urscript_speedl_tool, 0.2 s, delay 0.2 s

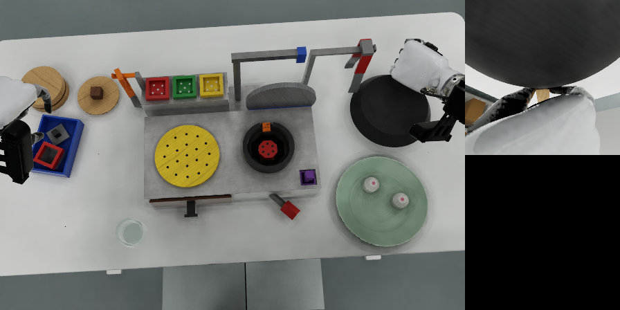R 355 819 436, 31 85 42, -82 1 57, 18, tips -1 128 192, -1 167 211, -15 120 159, -37 126 154, -58 132 150. L -332 650 265, 19 98 4, 22 -8 97, 35, tips 5 102 200, 7 170 213, 18 115 159, 40 119 155, 62 123 151. Camera 866, -3 95 30, 100 3 0

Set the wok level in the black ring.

speedl(in_tool([-0.009, -0.005, -0.002, 0.00, -0.01, 0.00]), a=5) # right
rq_move(255) # right
set_thumb([0.000, 0.000, 0.000]) # right
set_index([0.000, 0.000, 0.000]) # right
set_middle([0.000, 0.000, 0.000]) # right
set_ring([0.000, 0.000, 0.000]) # right
set_little([0.000, 0.000, 0.000]) # right
speedl(in_tool([0.000, 0.000, 0.000, 0.00, 0.00, 0.00]), a=5) # left
rq_move(152) # left
set_thumb([0.000, 0.000, 0.000]) # left
set_index([0.000, 0.000, 0.000]) # left
set_middle([0.000, 0.000, 0.000]) # left
set_ring([0.000, 0.000, 0.000]) # left
set_little([0.000, 0.000, 0.000]) # left
